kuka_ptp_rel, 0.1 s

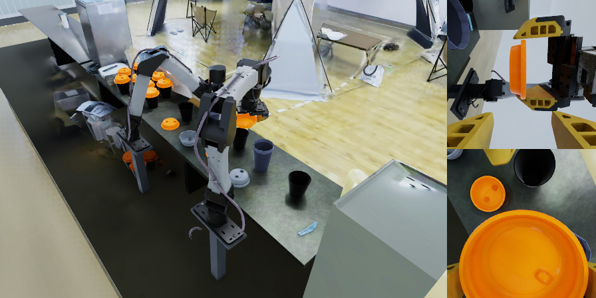R joints 24 86 91 -81 -12 -38, 259 -158 229, 13 30 -94, 89 -45 -2, 88. L joints -31 111 66 45 78 -90, 288 -57 227, -33 -94 -1, 0 -1 100, 49. Camera -426 -849 852, 51 60 -62, 77 -64 0

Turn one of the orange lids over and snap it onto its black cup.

R: GRIP(86.0)
L: PTP_REL {A1 -1.79, A2 0.87, A3 0.79, A4 0.23, A5 -1.64, A6 -0.20}
L: GRIP(44.0)
